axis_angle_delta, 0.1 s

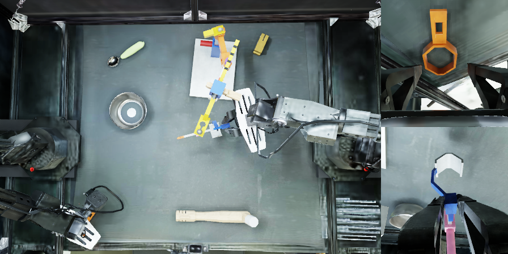R 61 -89 146, -5 37 -93, -97 -24 -5, 12. L -259 359 25, -35 20 -92, -57 -82 4, 61. Camera 1 -7 855, 8 2 -100, 0 -100 -2

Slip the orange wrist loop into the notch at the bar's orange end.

right rotation: 0.26 0.78 0.56 0.1; gripper: 0.0
left position: 0.7 0.1 -1.2; rotation: 0.39 -0.92 -0.06 2.3; gripper: 6.2
